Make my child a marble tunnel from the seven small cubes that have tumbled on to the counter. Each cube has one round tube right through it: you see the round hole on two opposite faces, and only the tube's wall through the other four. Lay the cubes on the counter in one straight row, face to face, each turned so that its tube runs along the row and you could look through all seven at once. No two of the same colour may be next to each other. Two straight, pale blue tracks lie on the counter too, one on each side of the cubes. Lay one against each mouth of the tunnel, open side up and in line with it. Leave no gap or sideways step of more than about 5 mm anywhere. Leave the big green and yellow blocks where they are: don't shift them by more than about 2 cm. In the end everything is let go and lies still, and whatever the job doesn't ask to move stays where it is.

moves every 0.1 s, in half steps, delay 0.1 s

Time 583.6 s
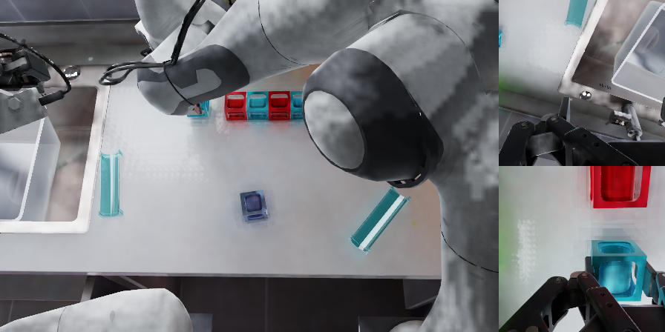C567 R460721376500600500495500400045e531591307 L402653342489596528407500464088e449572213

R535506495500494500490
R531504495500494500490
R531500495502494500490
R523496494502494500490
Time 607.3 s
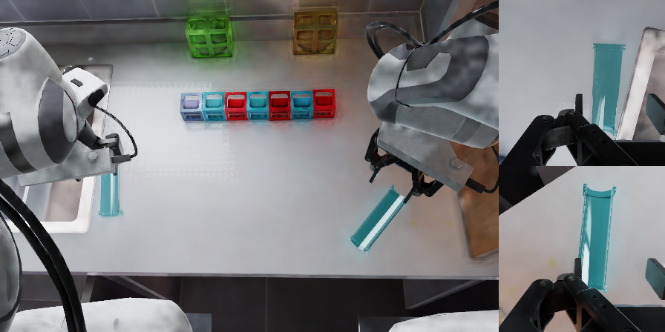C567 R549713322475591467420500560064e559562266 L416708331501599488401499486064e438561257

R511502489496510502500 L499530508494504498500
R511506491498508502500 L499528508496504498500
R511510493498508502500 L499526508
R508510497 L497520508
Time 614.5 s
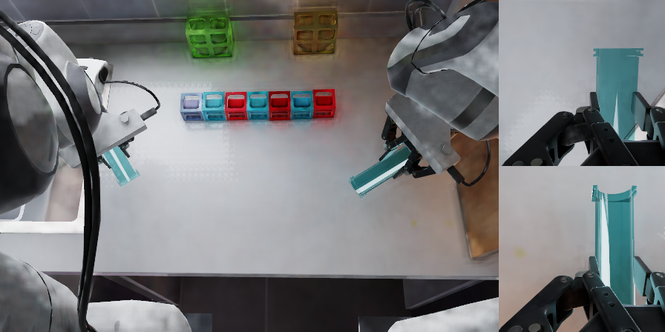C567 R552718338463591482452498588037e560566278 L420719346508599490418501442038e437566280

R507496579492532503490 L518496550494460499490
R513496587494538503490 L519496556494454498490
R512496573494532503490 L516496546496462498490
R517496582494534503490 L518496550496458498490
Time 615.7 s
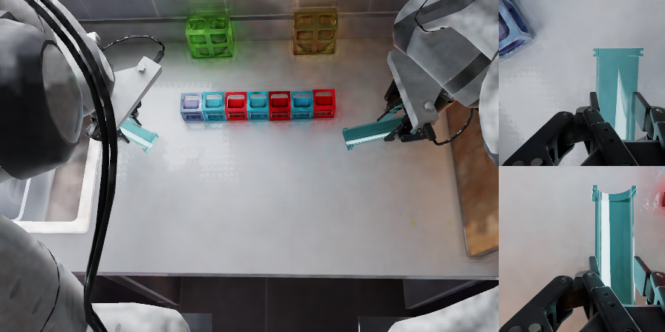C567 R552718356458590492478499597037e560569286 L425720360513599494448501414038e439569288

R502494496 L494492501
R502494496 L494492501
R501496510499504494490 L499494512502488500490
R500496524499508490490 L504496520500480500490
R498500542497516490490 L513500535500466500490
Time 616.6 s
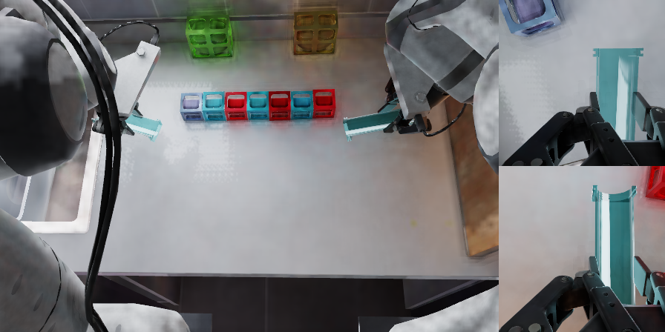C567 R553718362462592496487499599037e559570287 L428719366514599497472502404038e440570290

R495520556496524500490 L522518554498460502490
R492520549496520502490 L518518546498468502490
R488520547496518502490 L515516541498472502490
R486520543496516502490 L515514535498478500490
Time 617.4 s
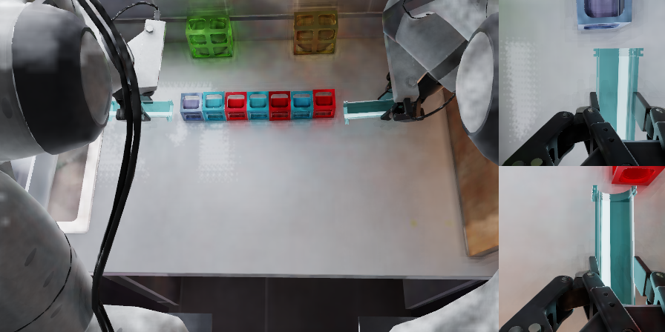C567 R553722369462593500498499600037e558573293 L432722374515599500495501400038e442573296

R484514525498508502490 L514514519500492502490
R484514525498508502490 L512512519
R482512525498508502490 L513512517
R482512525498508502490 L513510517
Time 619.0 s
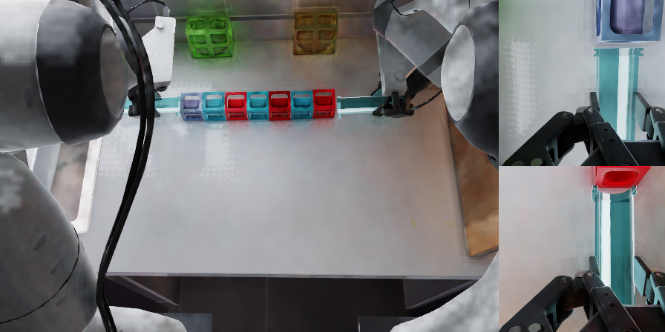C567 R551725373462593500501501600037e558576297 L436725377514599500499501400038e444576299

R502496498 L498498498
R502496498
R502496498
R502496498
R500496498
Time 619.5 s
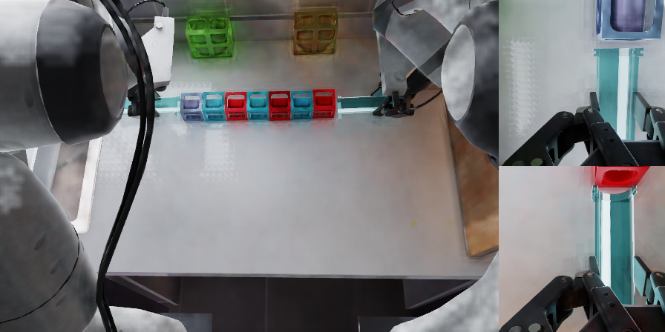C567 R551725373462593500501501600037e558576298 L435725377514599500499501400038e444576300

R500496498
R498496498
R498496498
R498496498
R498496498
R498496498
R498498496
R498498496
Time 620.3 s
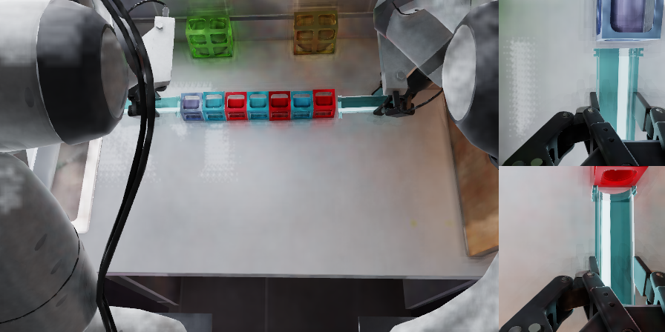C567 R551724374462593500501500600037e558576297 L435725377514599500499501400038e444576300

R500500496
R501500494
R500502496 L499502494500504498490
R500506498 L499508488500506498490
R500506500 L499508488500506498490
R500506500 L499506490
R500504500 L499504494
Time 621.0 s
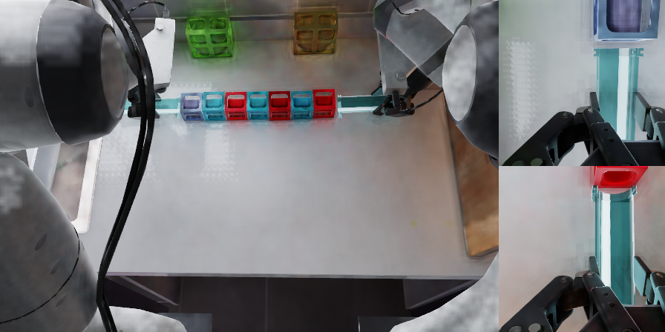C567 R551724374462593500501500600037e558576297 L436726376514599500498500400038e444576300

R498506500 L502504496
R494506499 L506504497
R492506499 L508504495
R492504501 L510504495
R492504501 L512504495
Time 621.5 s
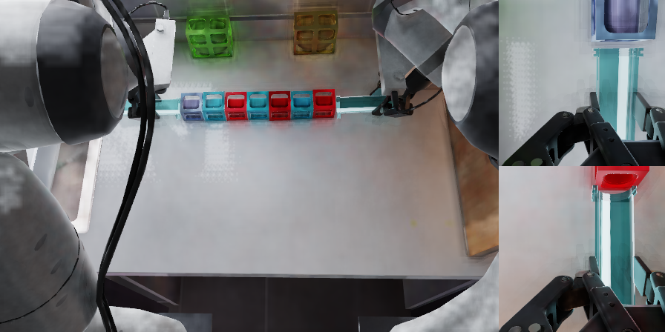C567 R550724373462592500501501600037e558576297 L436726376514599500497500400038e444576300

R494504501 L512502497
R496504502 L510502497
R498504502 L506502497
R498504502 L506502497
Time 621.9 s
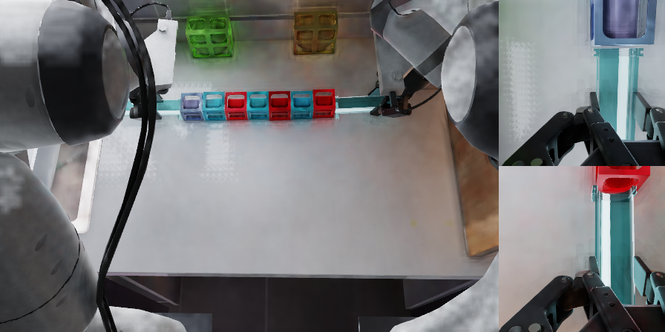C567 R549724373462592500500501600037e557576297 L437726376514599500497500400038e444576300

R498504502 L504502496
R498504502 L504502498
R498504502
R500504502
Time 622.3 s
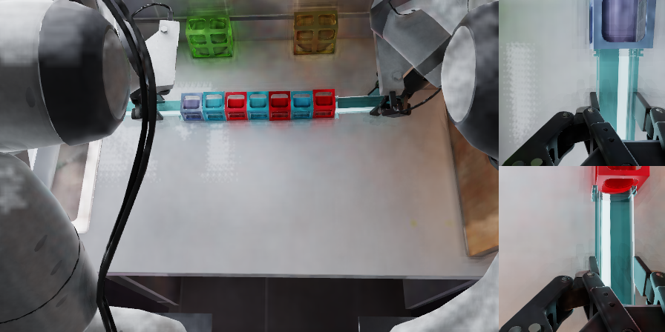C567 R549724373461592500501501600037e557576297 L438726376515599500497500400038e444576300

R500504502
R500504502
R500504502
hold
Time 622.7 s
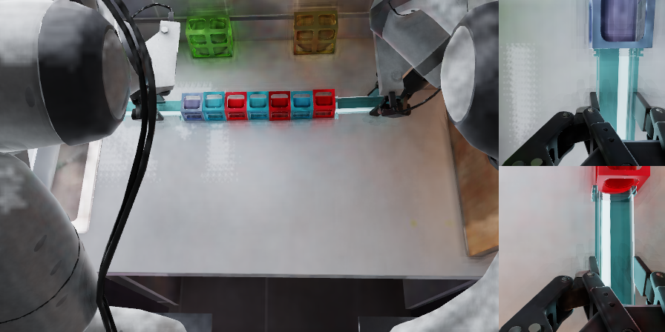C567 R549725373462592500501501600037e557576297 L438726376515599500496501400038e444576300

hold
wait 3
R506500499 L494498499
R511500493 L490498499
R511500493 L490498497
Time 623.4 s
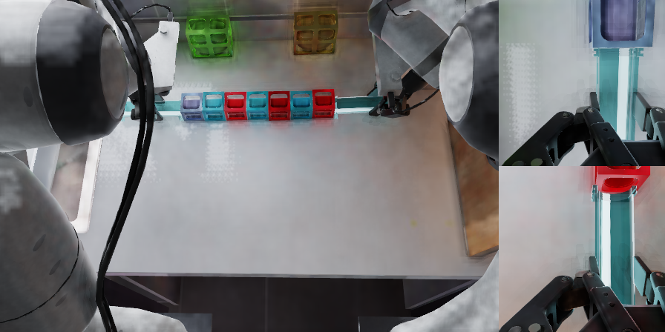C567 R549725374462592500501501600037e557576298 L437726376515599500496501400038e444576300

R511500493 L492500497
R509500493 L496500498
R507500493
R504500496 L500500500
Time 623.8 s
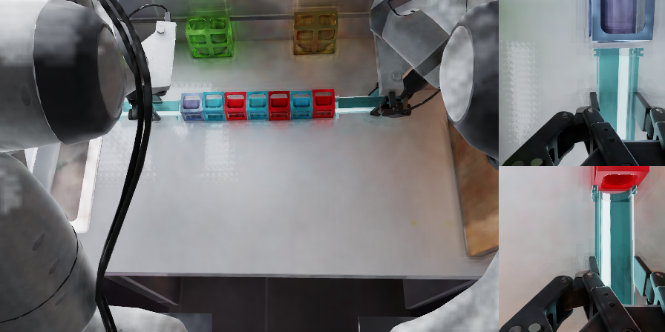C567 R550725374462593500502501600037e557576298 L436726376515599500496501400038e444576299

R504500502
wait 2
R498500502 L502500500
R496500502 L506500501
R494500501 L508500501
R492500501 L508500501
R492500501 L508500501
R492500501 L506500501
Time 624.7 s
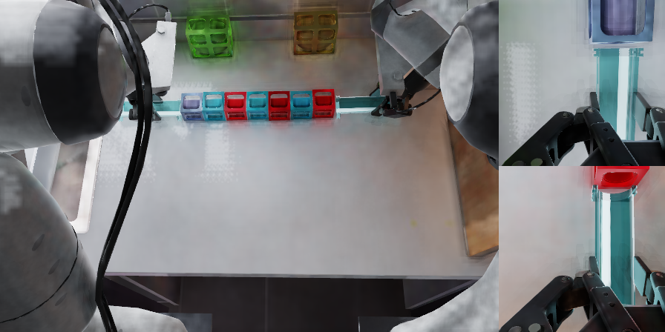C567 R550725374462593500502501600037e557576298 L436726376515599500496501400038e444576299

R494500501 L506500501
R496500502 L504500500
R496500502 L504500500
hold
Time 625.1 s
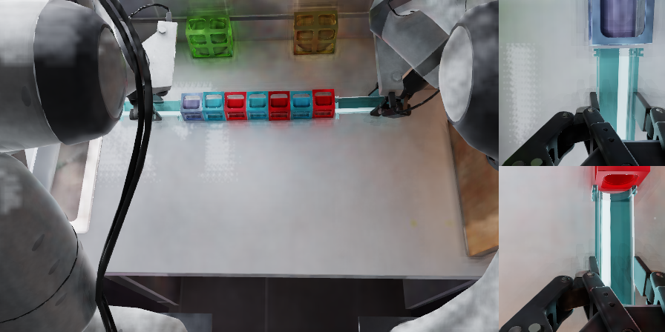C567 R549725373462593500501501600037e557576298 L437726376515599500496501400038e444576299

hold
hold
hold
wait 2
R504500502
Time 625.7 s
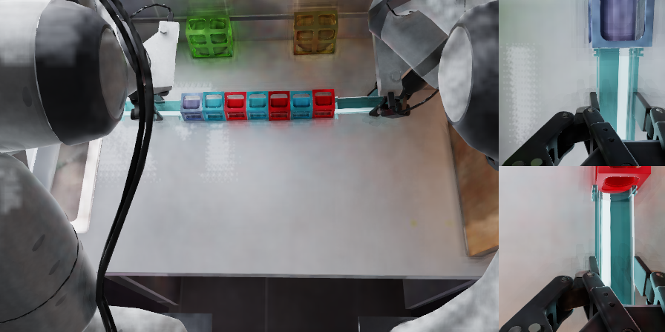C567 R549725373462593500501501600037e557576298 L437726376515599500496501400038e444576299

R508500503
R508500503
R508500503
R506500502
R502500502
hold
R500500502
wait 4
R500500504
R499500506
R499500506
R499500506
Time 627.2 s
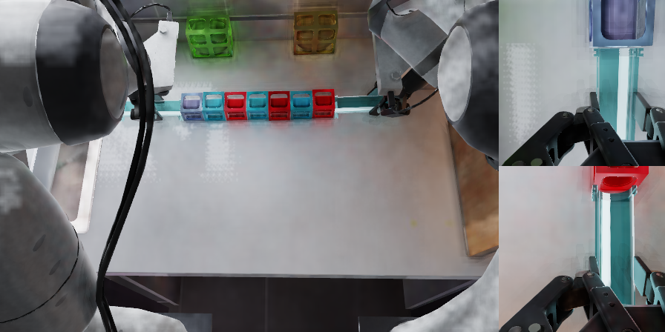C567 R549725374462593500501500600037e557577298 L437726376515599500496501400038e444576299

hold
hold
hold
hold
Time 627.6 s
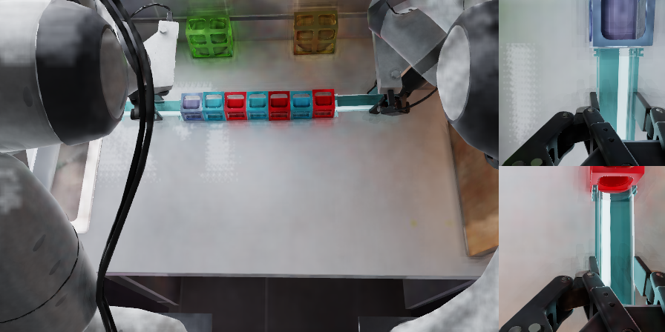C567 R549725375462593500501500600037e557577298 L437726376515599500496501400038e444576299

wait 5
R498500498500500502529 L500500500498500500529
R498500498500500502529 L500500500498500500529
R500498498500500500529 L500500500500500502529
R500498500500500500521 L500498502500500502521
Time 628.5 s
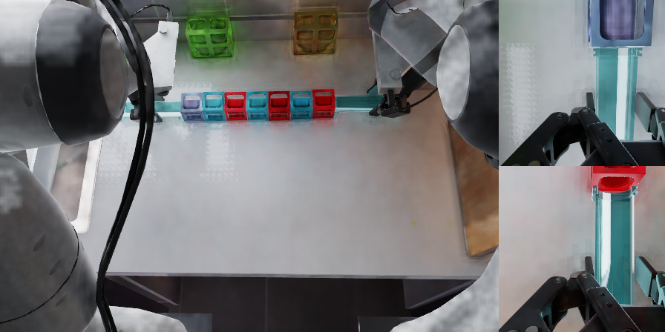C567 R549725375462592500501501600055e557577298 L437726375515599500497500400054e444576299

R500498500500500500512 L500498502500500502512
hold
hold
hold
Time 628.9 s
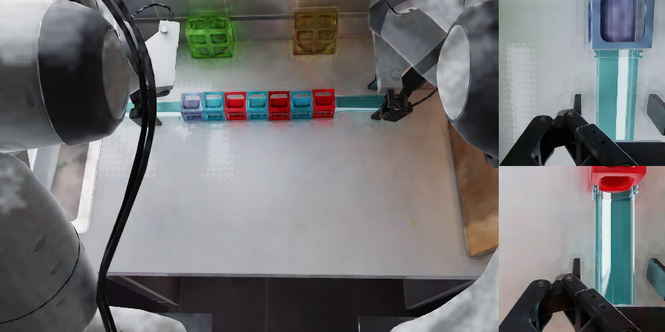C567 R549725375462592500501501600067e557577298 L438726376515599500497500400066e444576299

hold
hold
hold
hold
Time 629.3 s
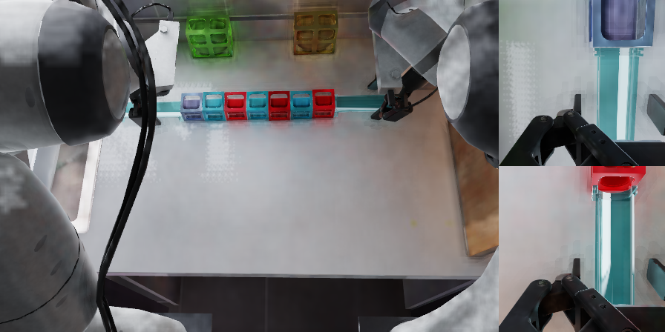C567 R549725375462592500501501600067e557577298 L437726376514599500497500400066e444576299

hold
R500480500 L500484500
R500464500 L500466500
R498434496 L500438496
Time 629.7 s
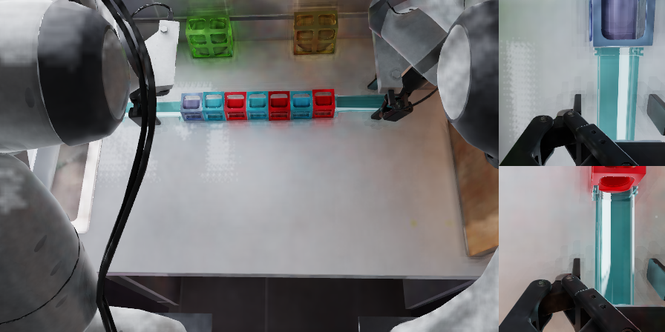C567 R549725375462592499500501600067e557576297 L437725376514599500496500400066e444575298

R499408490 L503414490
R500388472 L502396472
R500378452 L504386454
R498380430 L504388432
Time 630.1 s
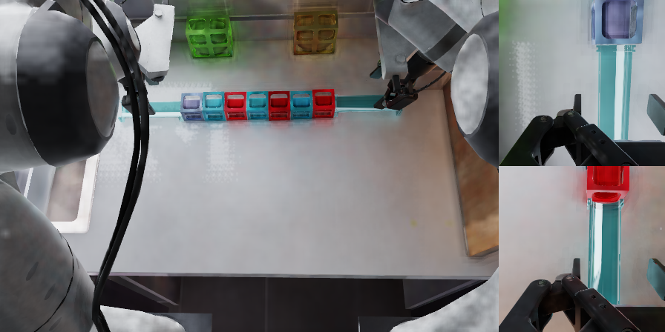C567 R549712375462592499499501600067e558572289 L436712376513599500496500400066e443570289

R495382415 L505390416
R492416427 L508424428
R491450445 L508454449
R491478461 L509484467
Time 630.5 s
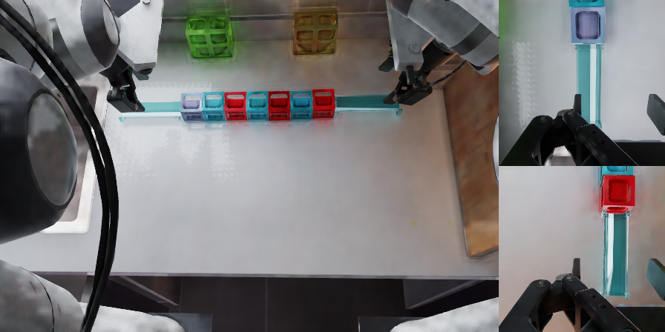C567 R549698368462592500500500600067e559565276 L436698368514599500497500400066e441564276

R492498473 L508500479
R494504481 L505508486
R495502486 L505506490
R495500492 L504504494
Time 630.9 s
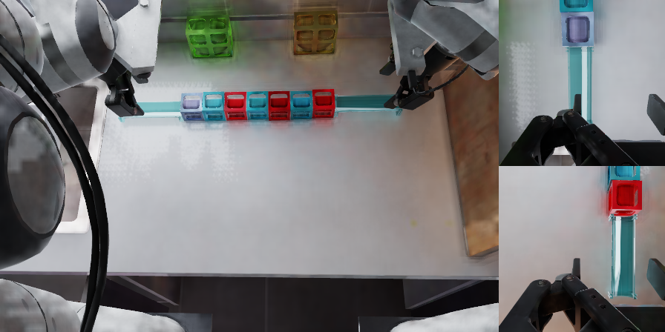C567 R549698365461592499500501600067e559564273 L437698366514599499497500400066e440563272

R496496496
R500496500
R502496502
hold
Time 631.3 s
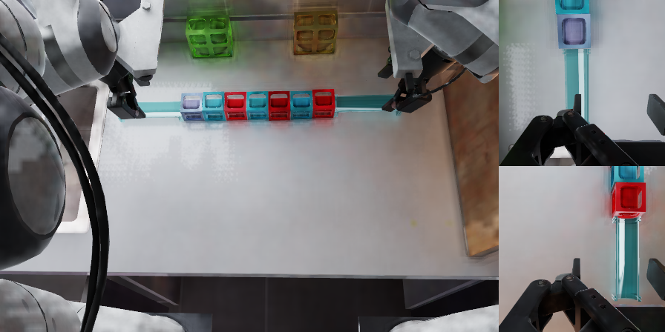C567 R548697364462592499501501600067e559564272 L437699365514599499496499400066e441563272

hold
hold
hold
hold
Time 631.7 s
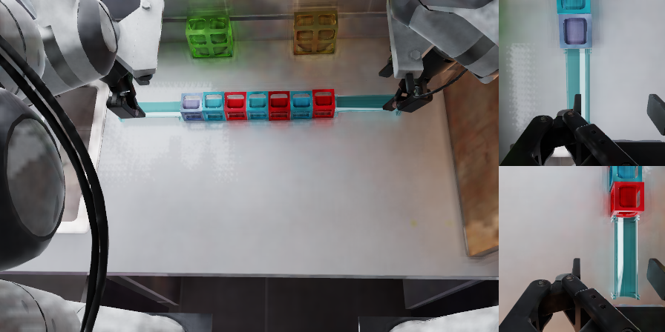C567 R548697365462592500501501600067e559564271 L437698366514599500497500400066e440563272

hold
hold
hold
hold
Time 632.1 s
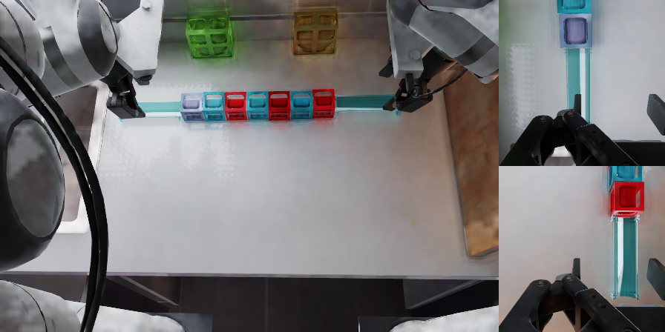C567 R548697365462592500501501600067e559564271 L437698366514599500497500400066e440563272

hold
hold
hold
hold
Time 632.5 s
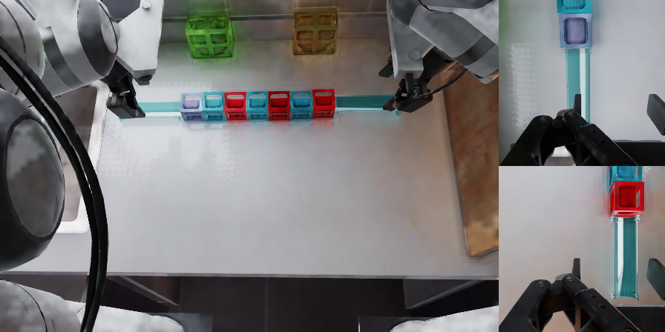C567 R548697365462592500501501600067e559564271 L437698366514599500497500400066e440563272

hold
hold
hold
hold
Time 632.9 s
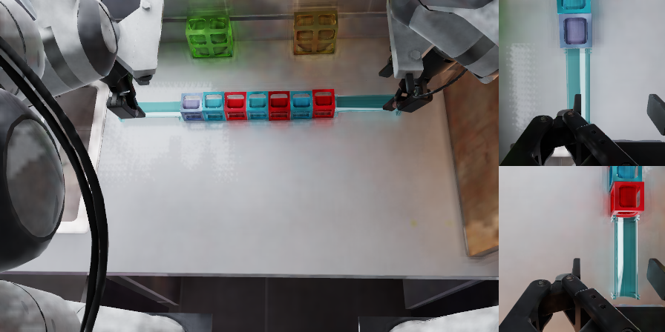C567 R548697365462592500501501600067e559564271 L437698366514599500497500400066e440563272

done
